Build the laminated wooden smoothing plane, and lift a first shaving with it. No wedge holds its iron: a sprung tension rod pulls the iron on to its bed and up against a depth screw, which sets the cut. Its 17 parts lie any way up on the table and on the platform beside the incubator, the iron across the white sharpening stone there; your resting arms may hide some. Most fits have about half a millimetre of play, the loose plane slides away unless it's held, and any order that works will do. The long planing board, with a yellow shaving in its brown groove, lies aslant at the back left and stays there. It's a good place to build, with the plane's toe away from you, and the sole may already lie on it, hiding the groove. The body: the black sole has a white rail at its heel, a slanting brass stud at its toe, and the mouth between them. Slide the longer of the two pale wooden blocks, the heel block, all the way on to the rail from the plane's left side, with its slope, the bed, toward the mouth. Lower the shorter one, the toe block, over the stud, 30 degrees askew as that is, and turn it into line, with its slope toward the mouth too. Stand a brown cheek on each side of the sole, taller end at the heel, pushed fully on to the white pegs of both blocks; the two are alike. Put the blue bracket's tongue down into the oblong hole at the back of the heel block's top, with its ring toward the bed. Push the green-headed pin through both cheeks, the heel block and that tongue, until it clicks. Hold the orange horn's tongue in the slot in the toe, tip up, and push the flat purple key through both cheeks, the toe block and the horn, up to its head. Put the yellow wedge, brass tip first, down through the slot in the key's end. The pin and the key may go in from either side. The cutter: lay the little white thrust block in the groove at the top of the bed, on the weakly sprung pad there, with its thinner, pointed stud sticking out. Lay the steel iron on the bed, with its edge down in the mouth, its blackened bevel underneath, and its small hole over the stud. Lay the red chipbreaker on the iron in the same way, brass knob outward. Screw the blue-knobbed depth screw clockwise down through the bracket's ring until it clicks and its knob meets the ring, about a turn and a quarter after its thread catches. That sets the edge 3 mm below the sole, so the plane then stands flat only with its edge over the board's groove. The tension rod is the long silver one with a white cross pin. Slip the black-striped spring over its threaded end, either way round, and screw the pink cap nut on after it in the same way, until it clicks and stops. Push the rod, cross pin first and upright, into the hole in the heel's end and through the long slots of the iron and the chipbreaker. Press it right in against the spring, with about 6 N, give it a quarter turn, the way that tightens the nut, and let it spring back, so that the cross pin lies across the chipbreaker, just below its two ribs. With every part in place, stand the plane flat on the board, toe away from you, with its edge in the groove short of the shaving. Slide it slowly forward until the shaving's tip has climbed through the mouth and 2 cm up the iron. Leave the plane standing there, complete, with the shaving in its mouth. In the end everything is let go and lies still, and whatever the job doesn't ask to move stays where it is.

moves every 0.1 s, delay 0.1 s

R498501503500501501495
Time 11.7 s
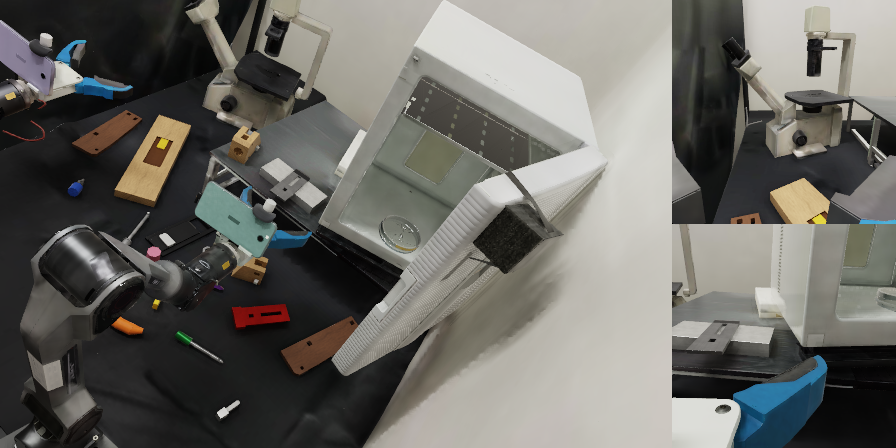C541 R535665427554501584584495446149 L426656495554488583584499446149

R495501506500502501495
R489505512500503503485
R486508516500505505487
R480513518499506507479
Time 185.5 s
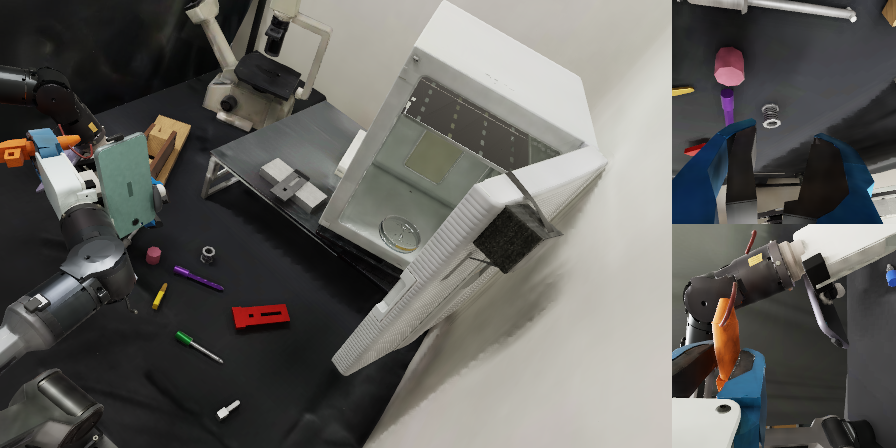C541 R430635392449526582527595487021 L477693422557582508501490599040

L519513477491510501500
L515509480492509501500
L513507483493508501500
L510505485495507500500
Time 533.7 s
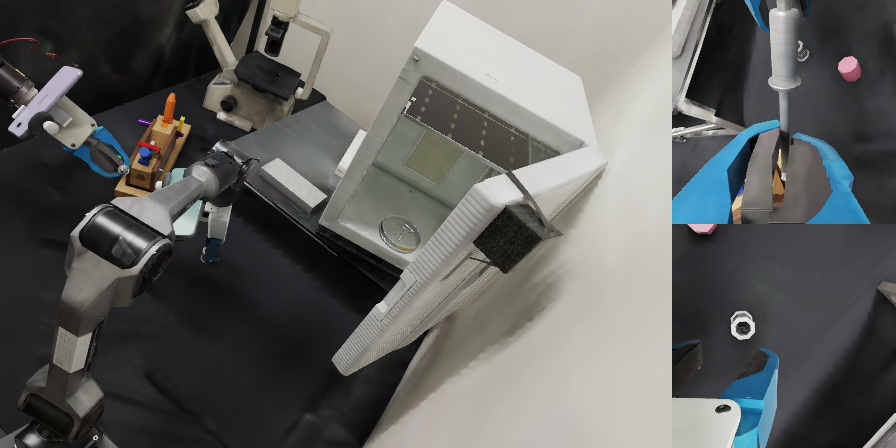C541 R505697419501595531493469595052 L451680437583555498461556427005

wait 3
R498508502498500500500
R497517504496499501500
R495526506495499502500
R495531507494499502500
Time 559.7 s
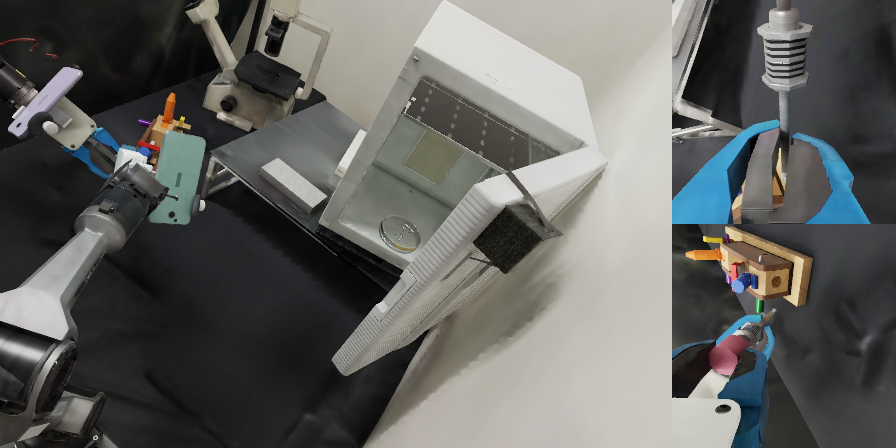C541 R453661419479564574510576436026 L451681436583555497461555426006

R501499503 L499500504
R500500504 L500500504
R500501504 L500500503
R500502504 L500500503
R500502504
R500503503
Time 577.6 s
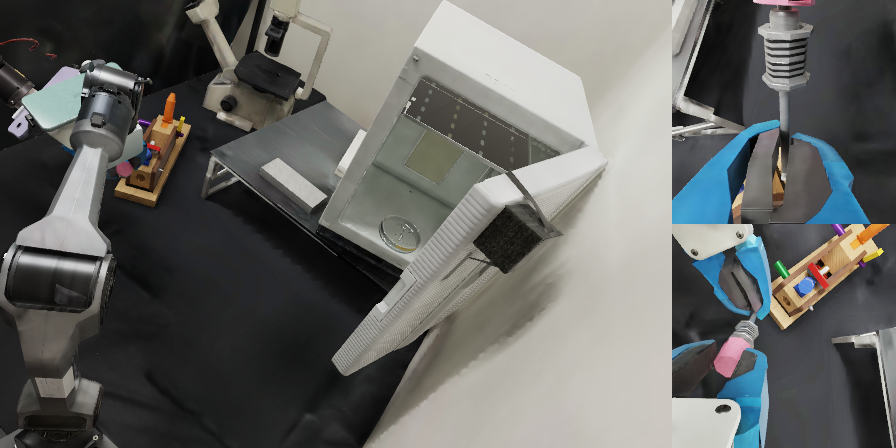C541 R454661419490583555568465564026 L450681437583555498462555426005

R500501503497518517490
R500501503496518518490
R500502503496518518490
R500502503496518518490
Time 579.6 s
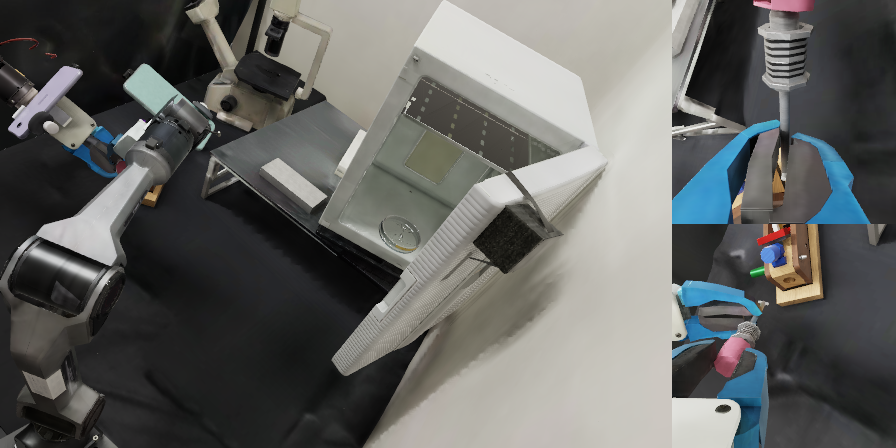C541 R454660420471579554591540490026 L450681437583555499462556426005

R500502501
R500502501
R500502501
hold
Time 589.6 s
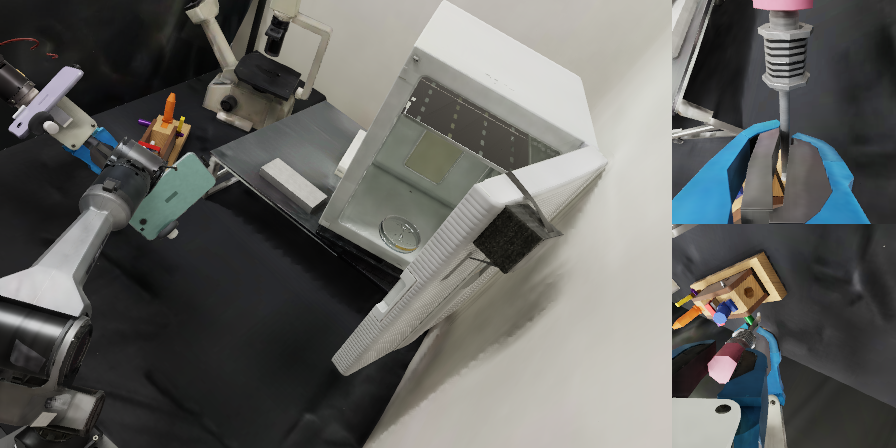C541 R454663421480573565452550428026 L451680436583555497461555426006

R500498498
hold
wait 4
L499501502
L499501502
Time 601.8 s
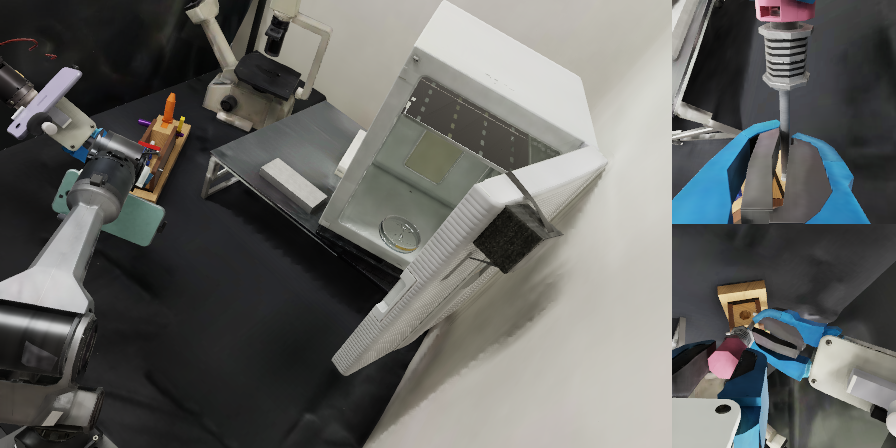C541 R454663421479573565405470504026 L451680435584555497461555426005

R498504505493523521490
R498504504493523521490
R498504503493523521490
R498504502494522521490
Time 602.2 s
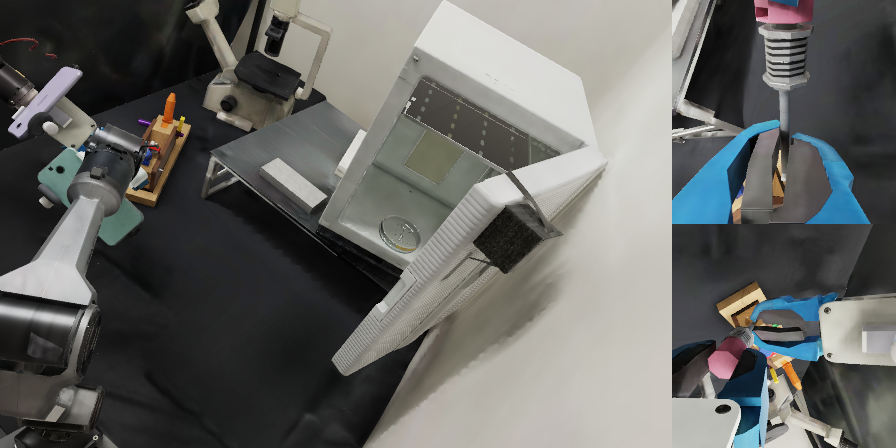C541 R454663422480573565420449532026 L451680436584555498462556426005

R497504502494522521490
R498504502493522521490
R497503503493523521490
R497503502493523521490
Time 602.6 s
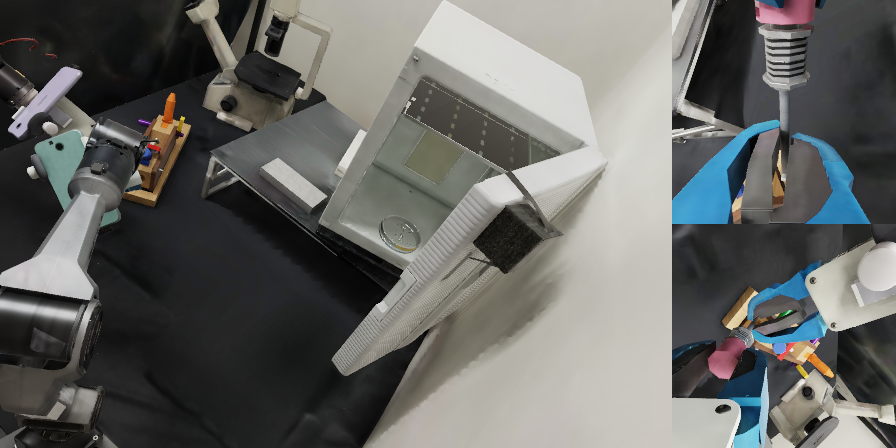C541 R455664422480573566445436554026 L451680436584555498461556427005

R497503502493523522490
R498503502494522521490
R497502502494522521490
R496503502493522522490
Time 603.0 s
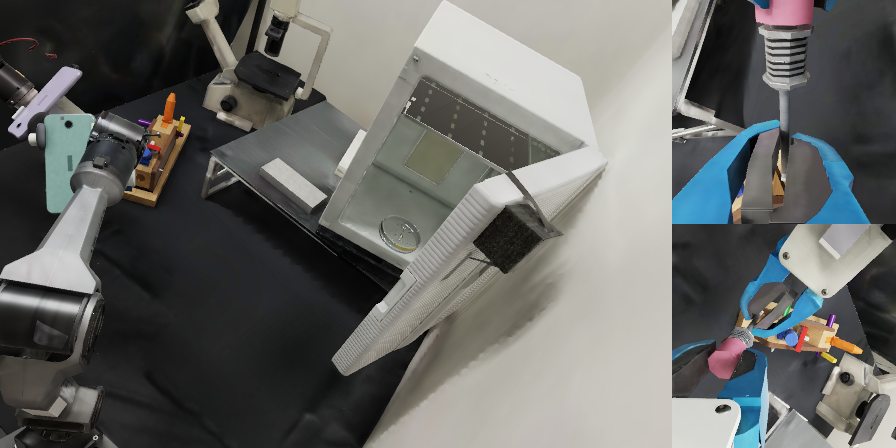C541 R455664422481573566478432569026 L451680436584555498462556427005

R496503503493523523490
R496502503493523523490
R496502503493523523490
R497502502493523523490
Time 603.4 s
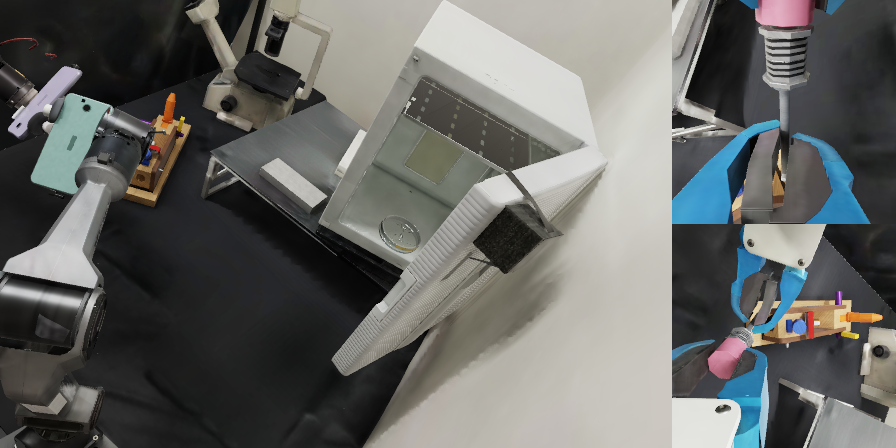C541 R454664422481573565514436576026 L451680436584555498462556426005

R497502503494523523490
R497502503494523523490
R497503504494523522490
R496504505494523522490
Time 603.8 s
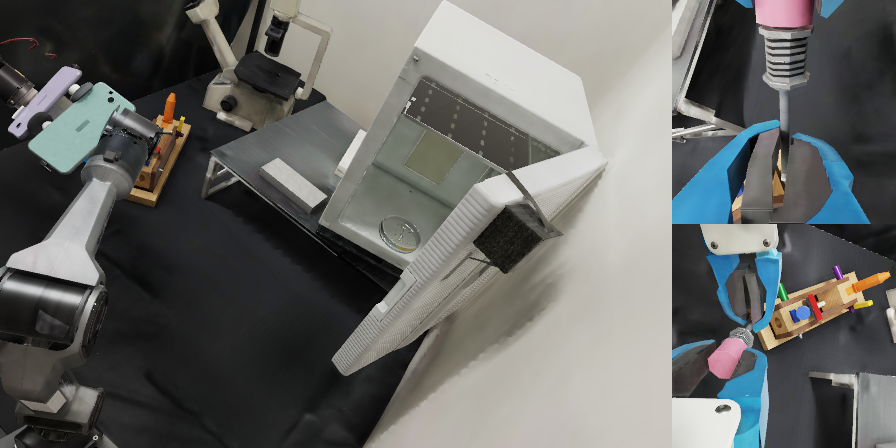C541 R454664422480573565549450571026 L451680436584555498462556426005

R496504506494524523490
R497503506494524523490
R497503506494524523490
R497503506494524523490
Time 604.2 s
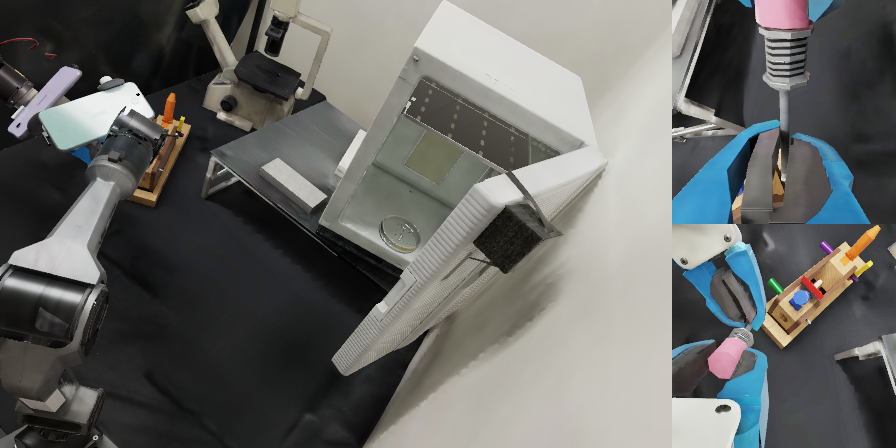C541 R454665422480573565577470557026 L450681437583555498462556427005

R498503506494524523490
R498503506494524523490
R498503506494524523490
R498503506494524523490
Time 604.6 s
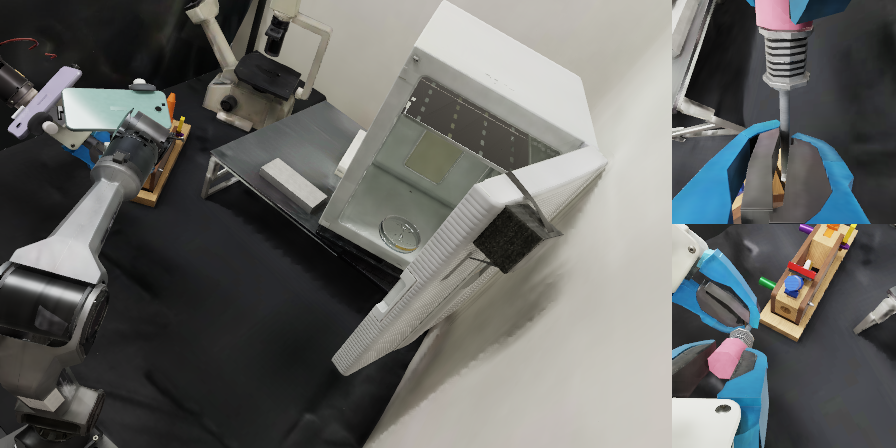C541 R454665422480574565593494535026 L450681437583555498462556426005

R498503506494525524490
R499503506494525524490
R499503505494525524490
R499503505494525523490
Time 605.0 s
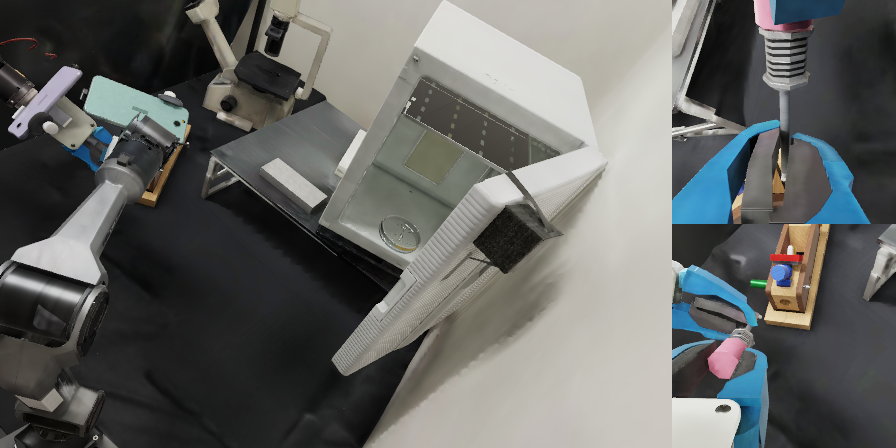C541 R453665422480574565598519509026 L451681437583555498462556426005

R499503504494526523490
R500503504494526524490
R501503504493526524490
R500500500500500500490
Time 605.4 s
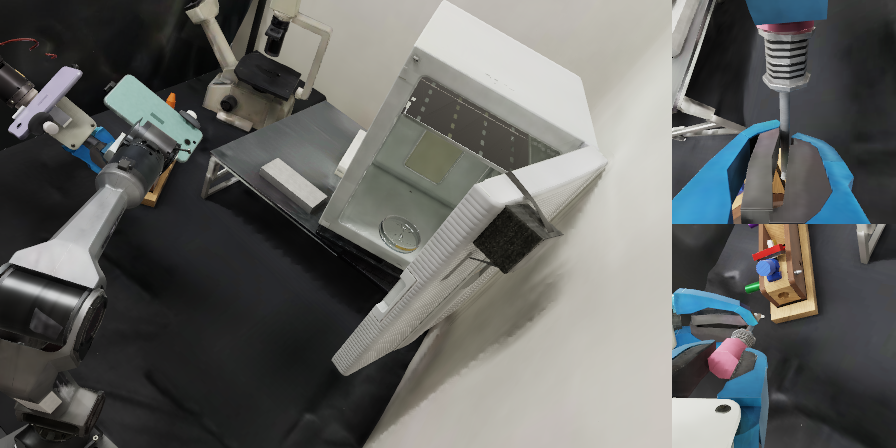C541 R453664422479573565589541482026 L450681437583555498462556426005

R500500500500500500490
hold
hold
hold
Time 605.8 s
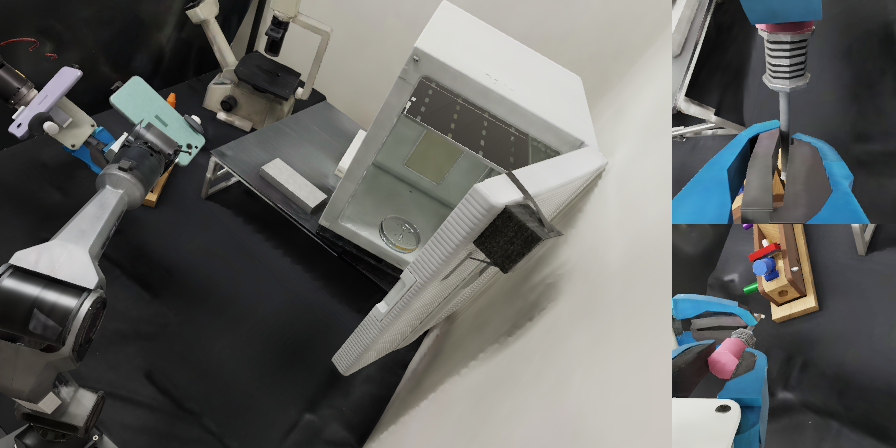C541 R453664422479573565590541482026 L451681437583555498462556426005

R500501501499504503490
R500501501498506506490
R500501501498509508490
R500501501497510509490
R500501501497511510490
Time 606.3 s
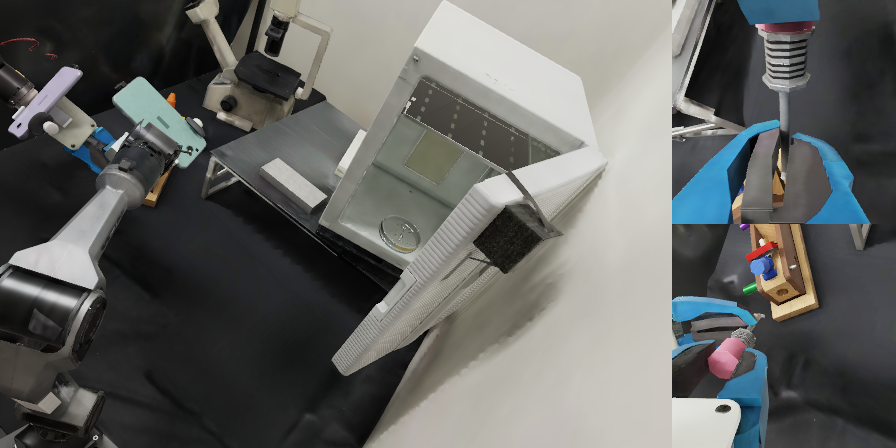C541 R453664422479574564586545477026 L451681437583555498462556426005

R500501501497512511490
R500501501497512511490
R500500500500500500490
R500500500500500500490
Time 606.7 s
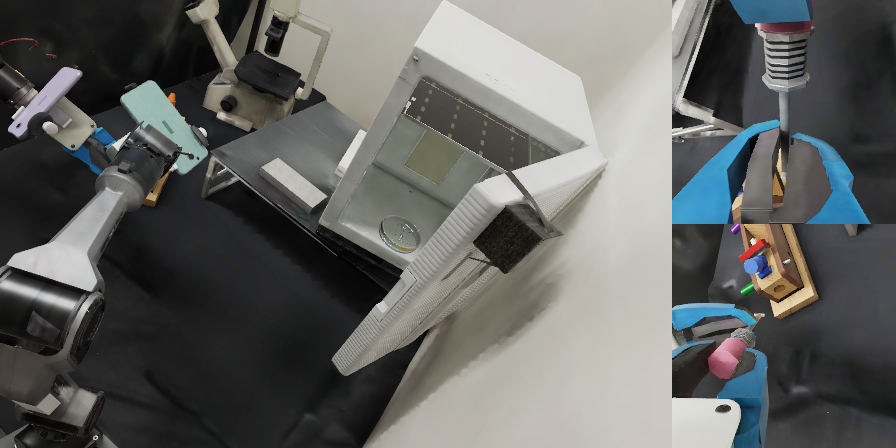C541 R453664422479574564581550469026 L451681436583555498461555426006

hold
hold
R500500500500500500527
R500500500500500500527
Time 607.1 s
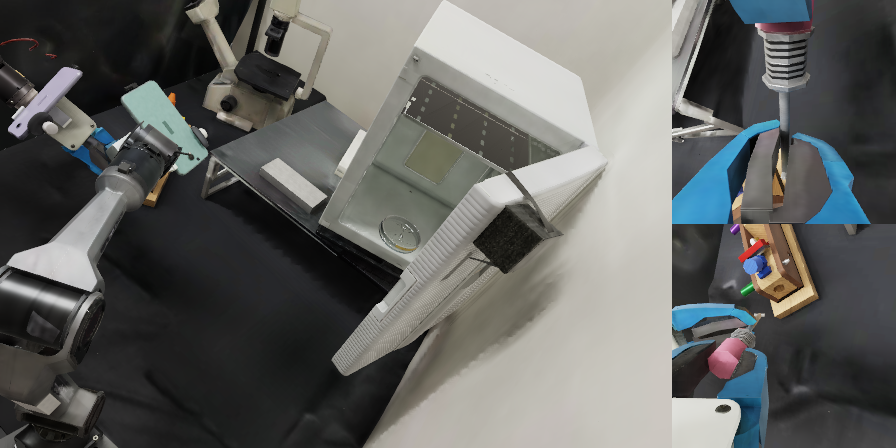C541 R453664421479574564581550469033 L451681436583555498461555426006

R500500500500500500518
hold
hold
hold
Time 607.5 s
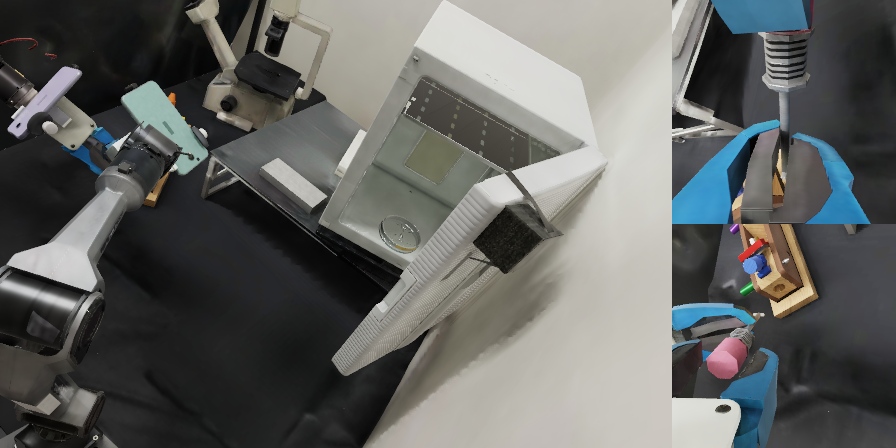C541 R453664421479574564581550469051 L451680436584555498461555426006

hold
R500500500500500502500 L500499501502500500496
R500500499501499504500 L501498502504501499496
R499500498501499509500 L503494504509502497496
R498500496501499513500 L504491507513502495496
R497498495502499517500 L505489508517502493496
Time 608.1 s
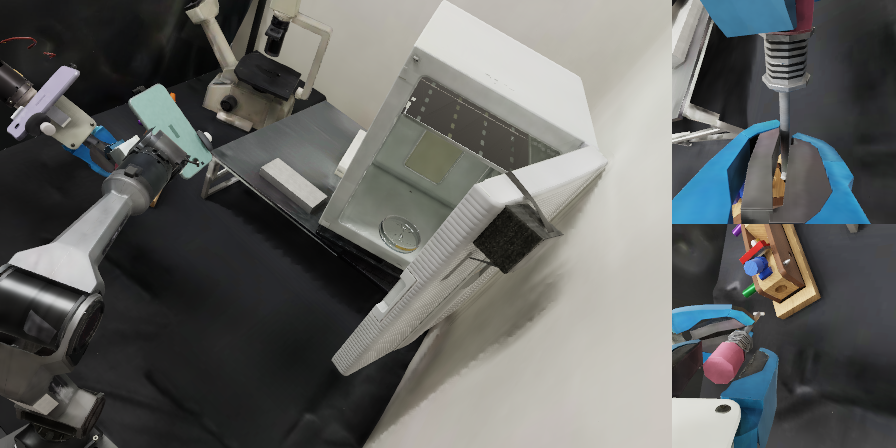C541 R454664421474571565576556469051 L451679437585553500462562431006

R496496494503498519500 L506487508519502493496
R495495494503498520500 L506486508520502492496
R494494495503498520500 L505485508520502492496
R494495495503498520500 L504485507520502493496
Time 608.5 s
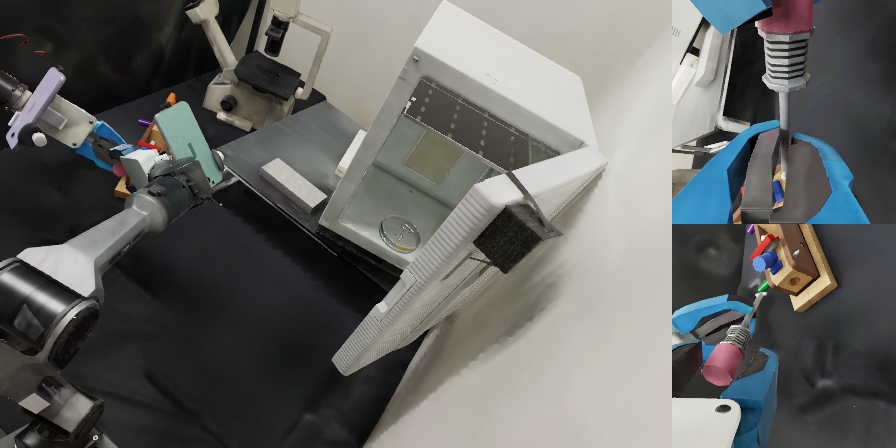C541 R454662420460562568563572471051 L454674439590544507466578447005

R495497496502498519500 L504486506518502494496
R495499496502498515500 L503489504514502495496
R495499497501498513500 L502491503511502496496
R495499496501498512500 L502493501510501496496
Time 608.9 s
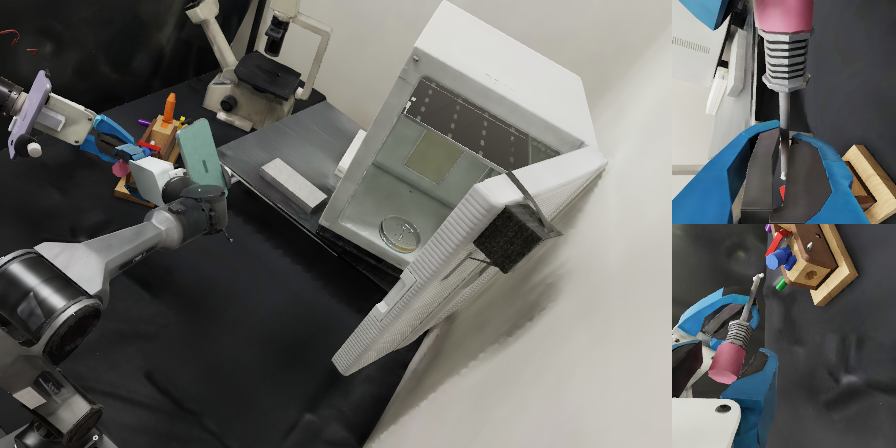C541 R454661420451552570550582473051 L455669440593536512471588463005

R496498496501498512500 L501493502511501497496
R496499497501499510500 L500495502509501497496
R496499498501499509500 L501495502508501498496
R496499498501499509500 L500495501506501498496
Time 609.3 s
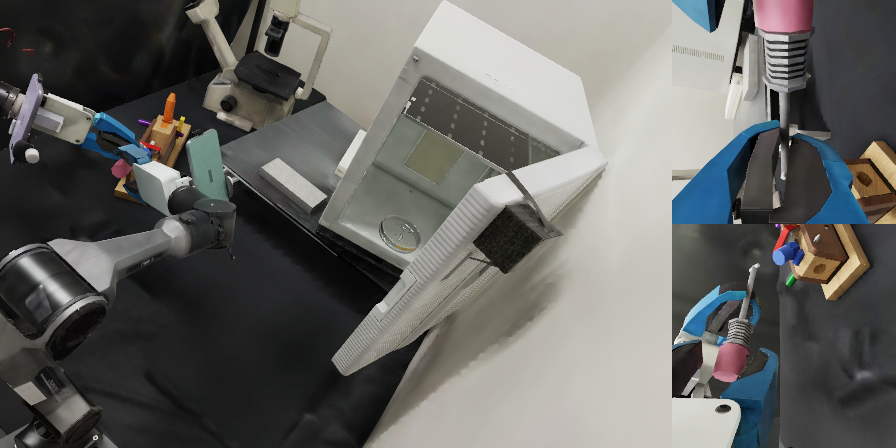C541 R454660419446546571542587475051 L456667441594531514474593473005

R496500498500499507500 L500497501504500499496
R496500498499499505500
R496501498499498503500
R496501498499499503500 L499502499
